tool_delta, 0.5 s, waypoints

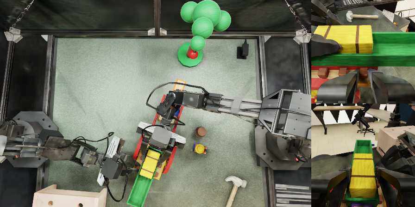R -17 714 -79, -33 34 -88, -94 -2 35, 41. L -68 758 -102, 81 49 -31, -35 1 -94, 11. Camera 861, 0 99 15, 100 0 0

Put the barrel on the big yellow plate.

R500500500500500500517 L500500500500500500489
